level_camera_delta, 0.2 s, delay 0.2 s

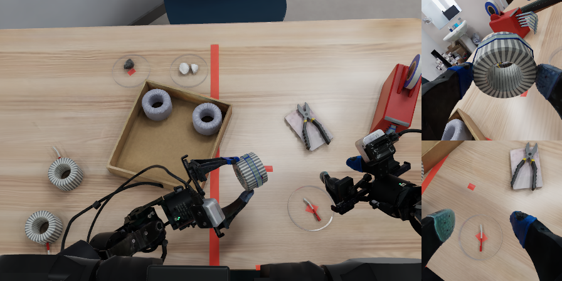R 205 718 247, -48 66 57, 84 18 50, 56. L 37 734 241, 88 1 48, 39 58 -72, 62. Camera 865, -3 92 39, 100 3 0

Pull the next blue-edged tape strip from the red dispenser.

R549513519488534492491 L506497507496490498484
